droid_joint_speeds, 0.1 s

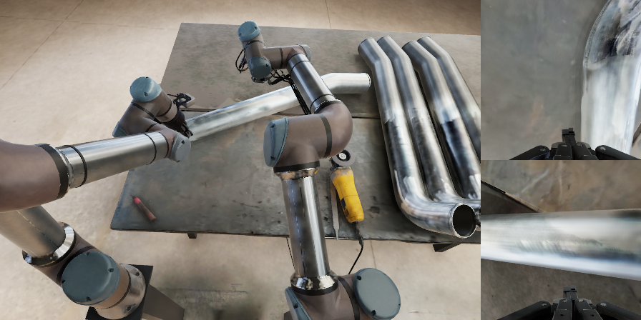R joints 104 -33 39 -107 -113 -15, 859 -108 152, 28 -33 -90, -39 82 -42, 1. L joints 63 -84 121 -149 -94 40, 537 202 145, 29 -24 -93, 90 41 17, 0. Camera -119 -11 924, 57 1 -82, 5 -100 2

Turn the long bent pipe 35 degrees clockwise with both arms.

[-0.05, -0.51, 0.68, -0.37, 0.08, -0.12, 1.00, 0.11, -0.37, -0.09, 0.48, -0.04, 0.10, 1.00]
